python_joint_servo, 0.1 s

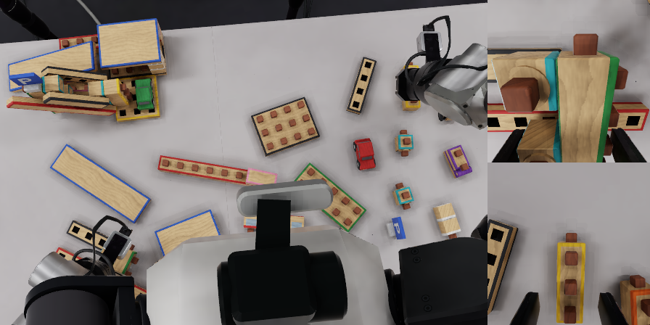R joints -68 -65 99 -71 104 -22 135, 390 -381 63, 26 -2 -96, -8 -100 0, 53. L joints 20 51 -27 -120 -161 -59 -97, 46 306 50, 0 0 -100, -51 -86 0, 75. Camera 82 21 1224, 15 -2 -99, -10 -100 0
right.servo_j([-1.179, -1.141, 1.727, -1.239, 1.821, -0.390, 2.348])
right.gripper.move(0.053)
left.servo_j([0.347, 0.887, -0.477, -2.094, -2.812, -1.028, -1.700])
left.gripper.move(0.075)

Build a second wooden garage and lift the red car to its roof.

right.gripper.move(0.051)
left.servo_j([0.344, 0.884, -0.480, -2.085, -2.811, -1.023, -1.696])
left.gripper.move(0.034)
